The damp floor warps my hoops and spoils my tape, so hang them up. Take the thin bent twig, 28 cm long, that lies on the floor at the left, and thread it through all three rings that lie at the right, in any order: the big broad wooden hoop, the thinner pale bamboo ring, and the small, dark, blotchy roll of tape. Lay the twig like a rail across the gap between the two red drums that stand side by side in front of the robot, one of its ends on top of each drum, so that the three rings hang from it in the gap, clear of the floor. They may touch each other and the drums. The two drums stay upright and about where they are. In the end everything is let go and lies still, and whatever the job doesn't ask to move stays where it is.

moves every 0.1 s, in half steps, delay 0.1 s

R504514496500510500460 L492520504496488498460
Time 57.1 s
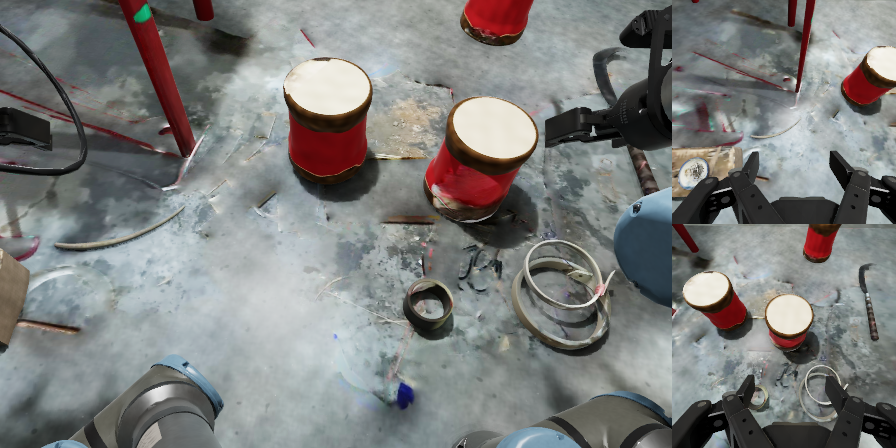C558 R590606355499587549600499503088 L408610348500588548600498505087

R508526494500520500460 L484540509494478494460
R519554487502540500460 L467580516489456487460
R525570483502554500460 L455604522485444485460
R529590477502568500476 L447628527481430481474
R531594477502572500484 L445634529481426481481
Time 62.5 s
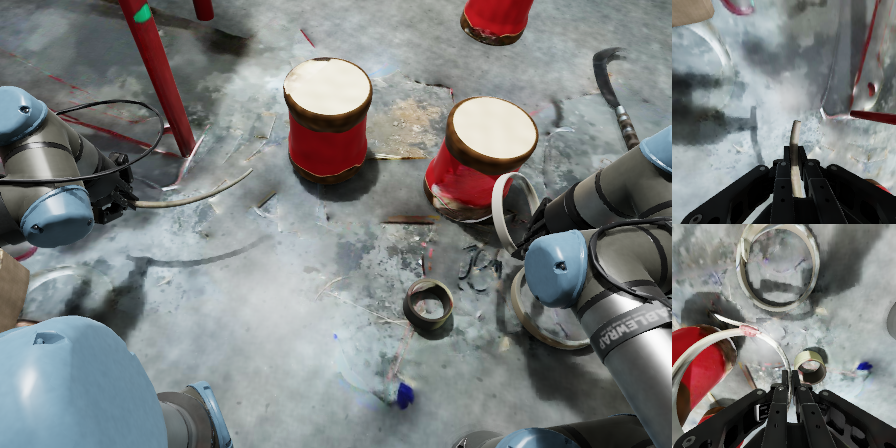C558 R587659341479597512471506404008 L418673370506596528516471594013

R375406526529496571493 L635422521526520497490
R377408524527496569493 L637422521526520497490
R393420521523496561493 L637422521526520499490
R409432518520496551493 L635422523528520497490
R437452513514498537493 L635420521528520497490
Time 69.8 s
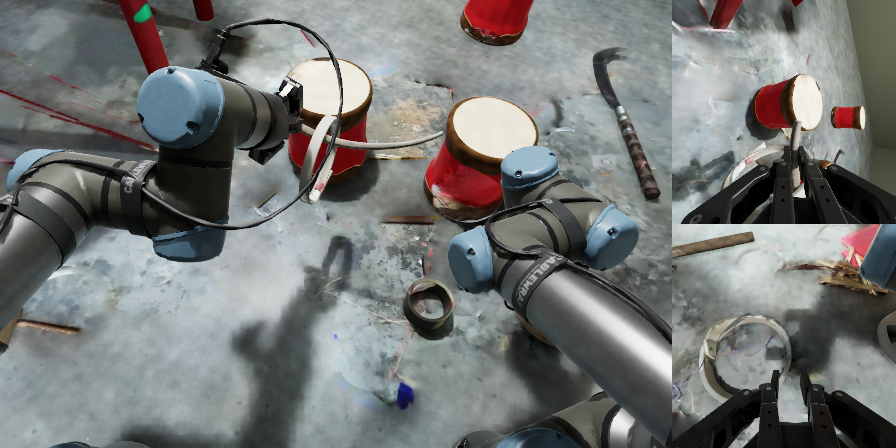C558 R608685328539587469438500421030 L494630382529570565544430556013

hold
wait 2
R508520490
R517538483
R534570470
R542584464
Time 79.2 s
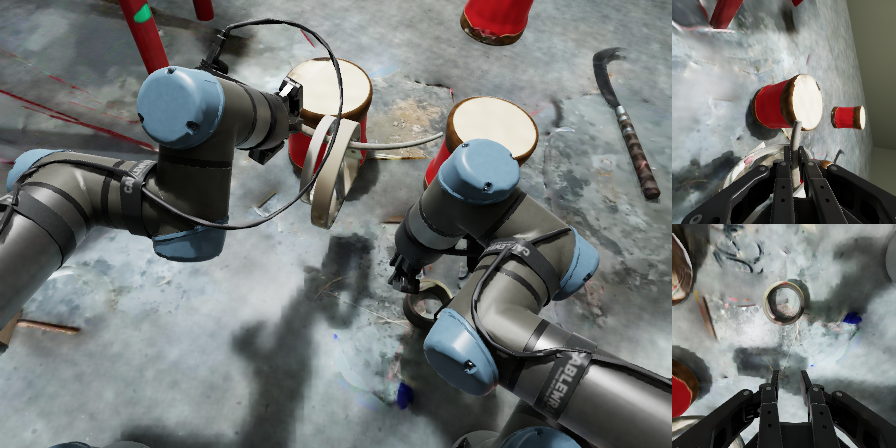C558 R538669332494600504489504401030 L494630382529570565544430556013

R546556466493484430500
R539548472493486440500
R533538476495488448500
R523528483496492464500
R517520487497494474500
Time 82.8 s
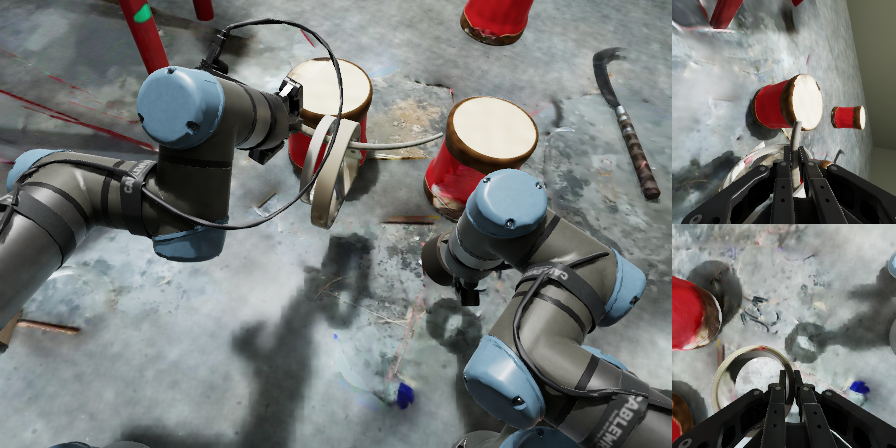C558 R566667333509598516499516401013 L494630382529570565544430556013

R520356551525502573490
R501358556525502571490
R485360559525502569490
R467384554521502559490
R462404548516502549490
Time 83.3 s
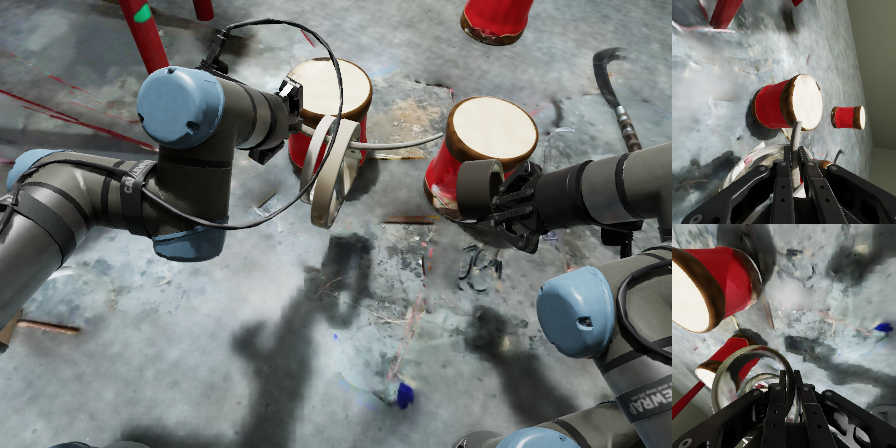C558 R566632347452580536482532407013 L494630382529570565544430556013

R464438534511502531490
R471456527507500520490
R485480511504500510490
R492492506
hold
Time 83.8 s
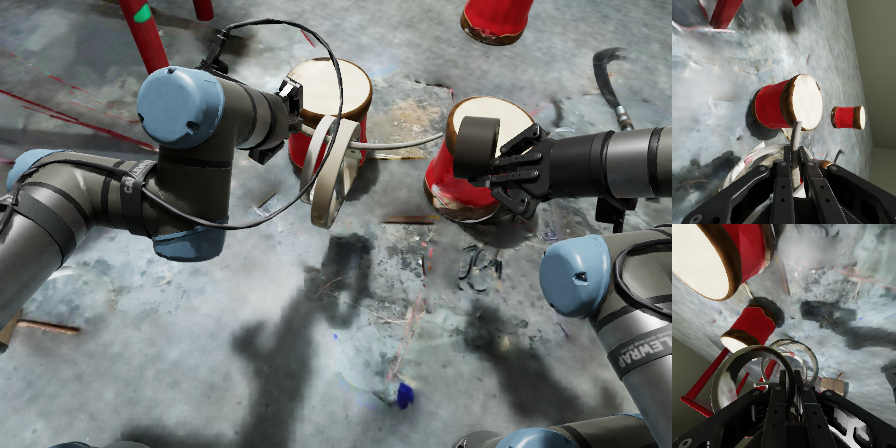C558 R560623352440569541476533409013 L494630382529570565544430556013

hold
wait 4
R484506503
R466512506
R437524511
R423532516500498498490
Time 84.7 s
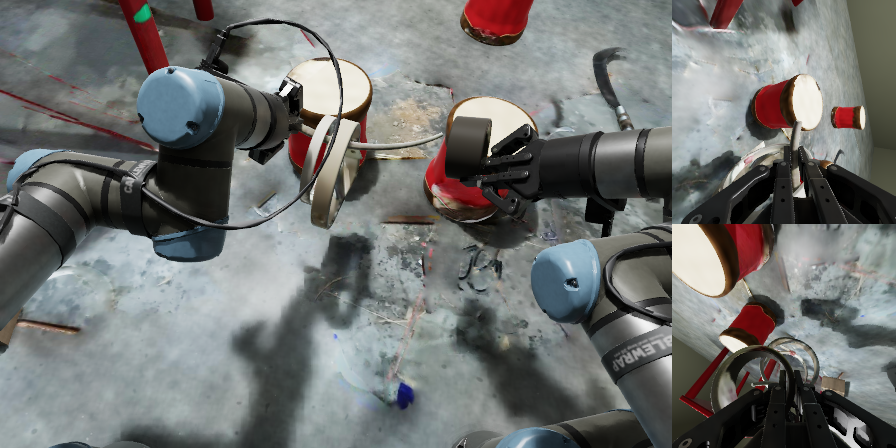C558 R556625353440569541476533409013 L494630382529570565544430556013

R415538516
R417536514
R421536510
R425536510
R434536507
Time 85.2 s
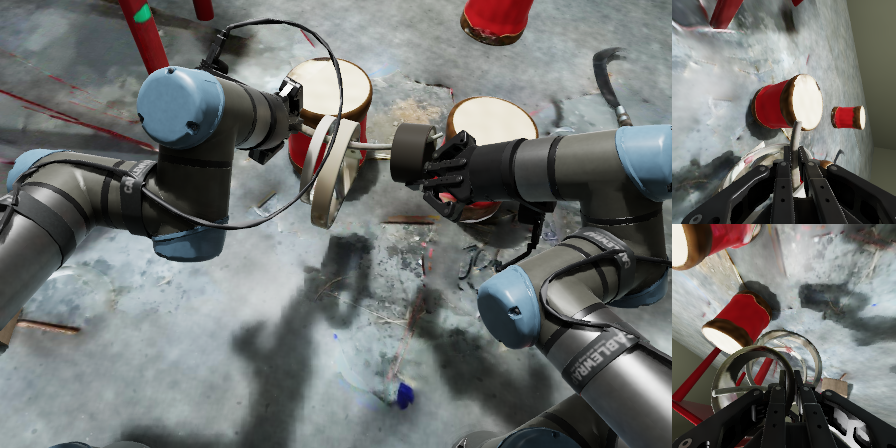C558 R536634356440569540477533409013 L494630382529570565544430556013

R436534505
R450528504
R462522502
R482512501
R492504500
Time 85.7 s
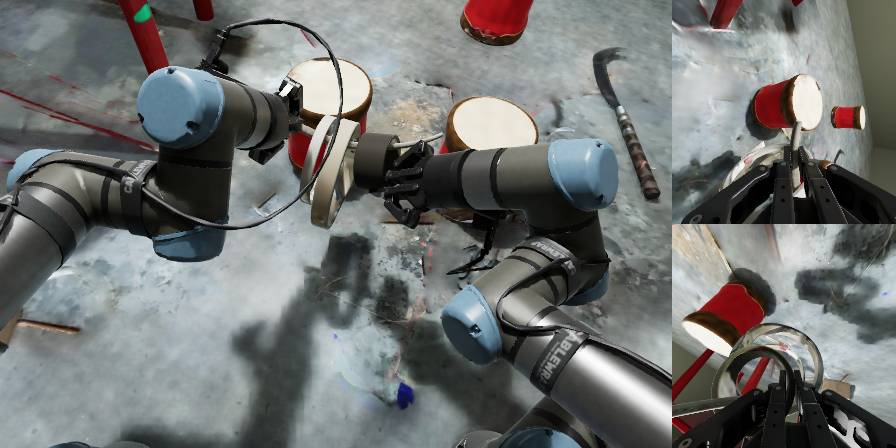C558 R525639357440569540477533408013 L494630382529570565544430556013

hold
hold
R502500500500500500518
R504498500500500500518
R504498500500500500518
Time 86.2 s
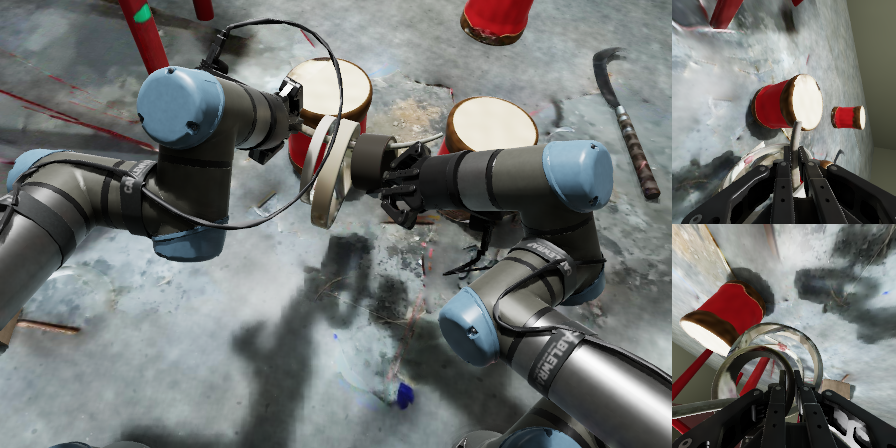C558 R525640357440569540477533408022 L494630382529570565544430556013

R504498500500500500508
R502498500
hold
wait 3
R518494493
R535488486
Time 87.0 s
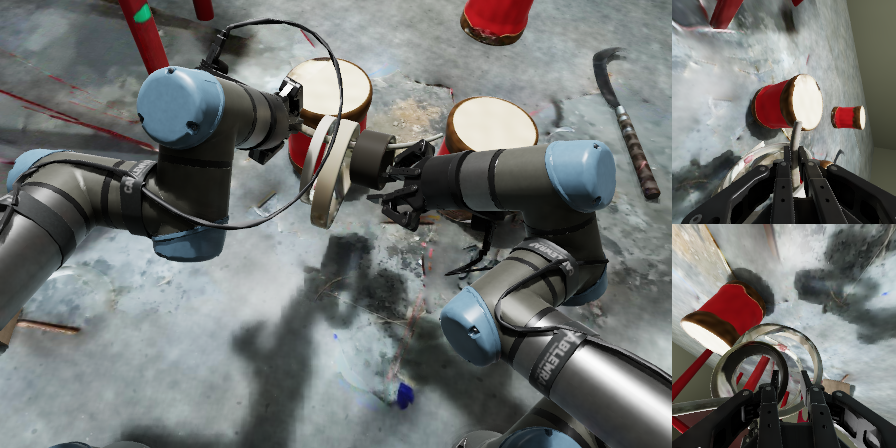C558 R526639357440569540477533408031 L494630382529570565544430556013

R567478471
R588474460
R592470452 L517508511
R582474452 L533514522
R558482463 L562526541
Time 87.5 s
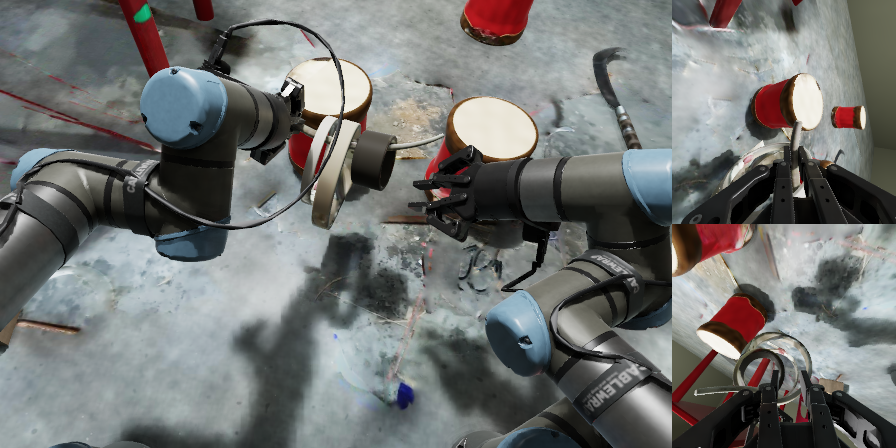C558 R542634349440569540477533408031 L495631383529570565544430556013

R541486474 L578532550498500502490
R517492489 L587536562
R508496496 L583534566500502504490
L570532577
L562532583502500504490
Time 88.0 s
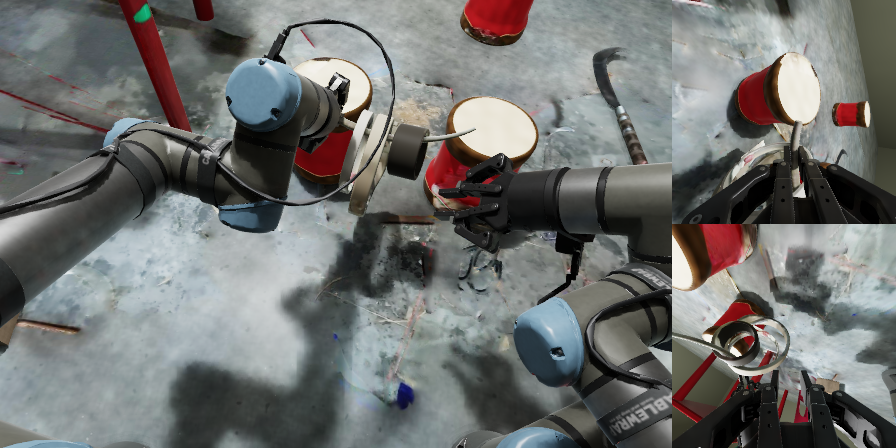C558 R549632345440569540477533408031 L513638395528571565546431556013

L546526592502500506490
L540524594502500506490
L531520600502500506490
L529522598502500506490
L524526591502500508490
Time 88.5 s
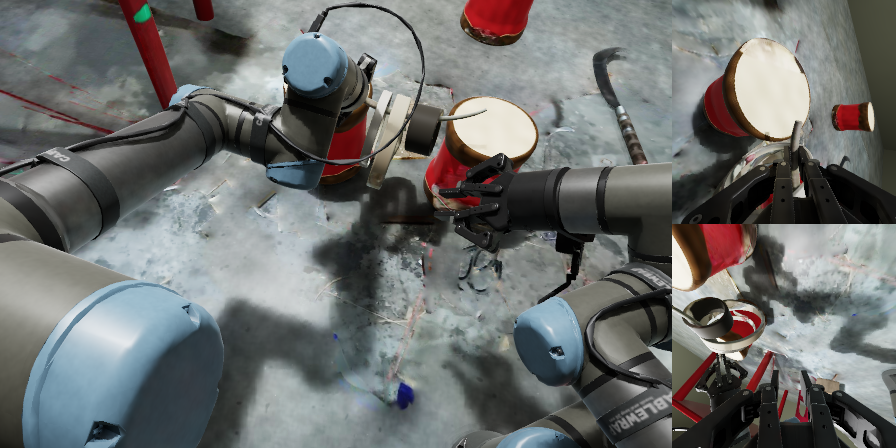C558 R549632345440569540477533408031 L523644417525571566549432555013

L522530581502500510490
L514532551504500510490
L509534526504500510490
L502522506502500506490
L502512502
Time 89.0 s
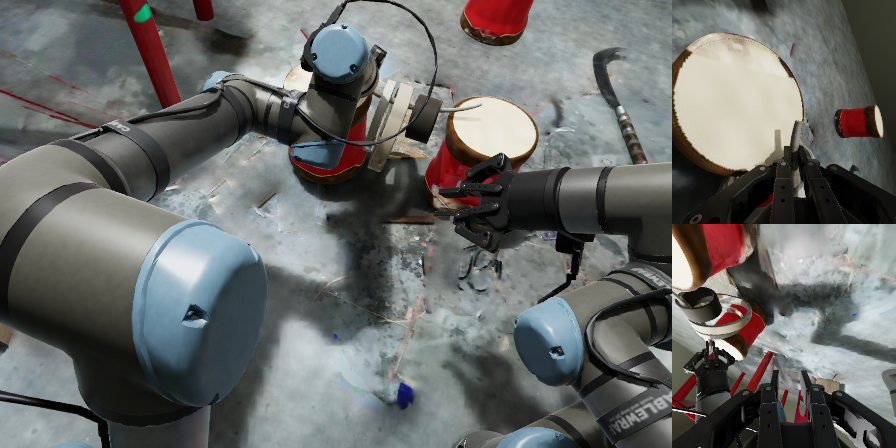C558 R549632345440569540477533408031 L527651430519572567554435554013

hold
hold
hold
hold
hold
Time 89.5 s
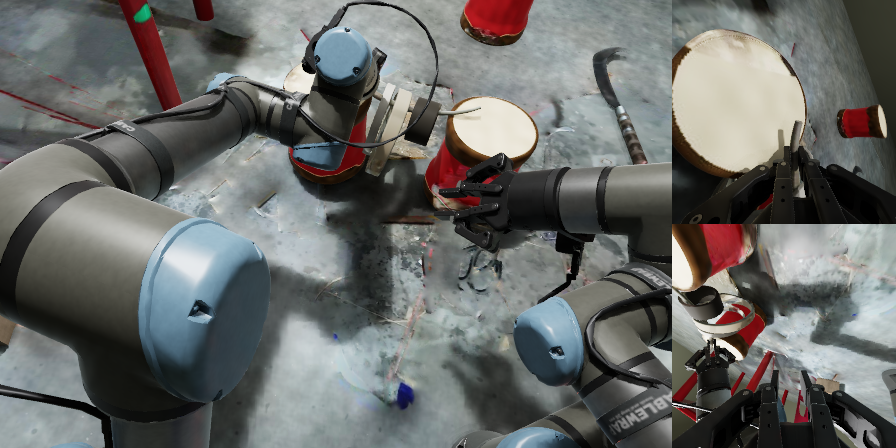C558 R549632345440569540477533408031 L527651430519572567554435554013

hold
hold
hold
hold
hold
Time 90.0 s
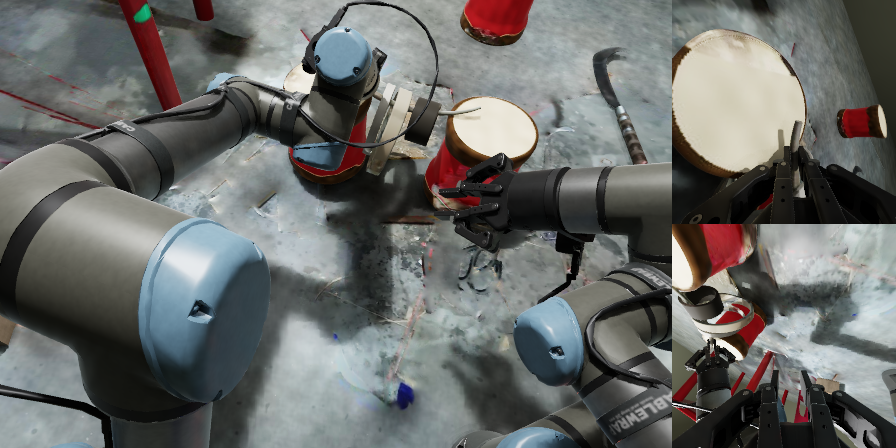C558 R549632345440569540477533408031 L527651430519572567554435554013

L500498500500500500514
L500498500500500500513
L500498500500500500513
L498500500500500500506
L498500500
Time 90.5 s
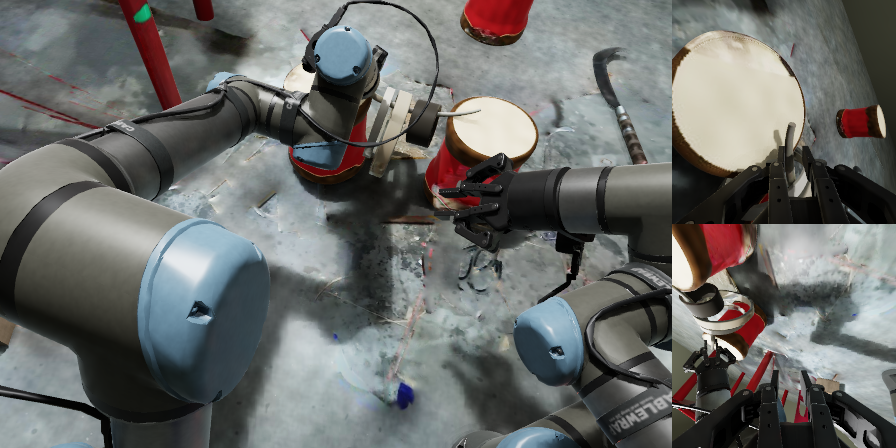C558 R549632345440569540477533408031 L527651430519572567554435554026

L498500498
L495486488
L491470476
L469442468
L448426467
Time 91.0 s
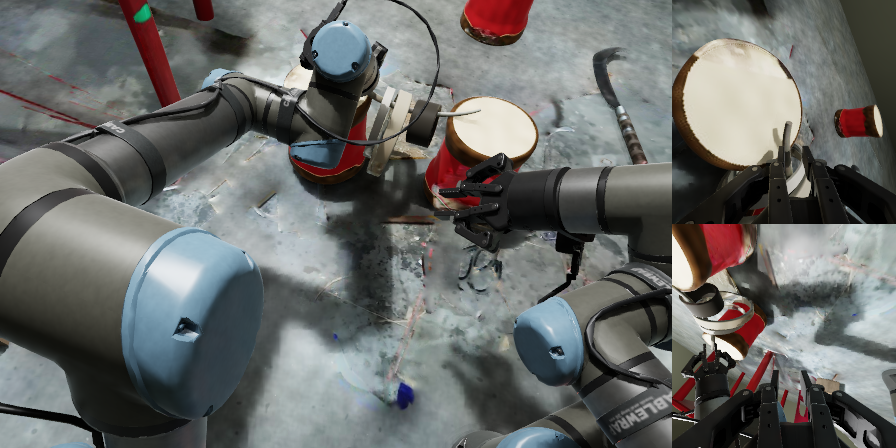C558 R549632345440569540477533408031 L526646428519571567554435554026

L413414480
L394414489
L396424499
L412434498
L440456499
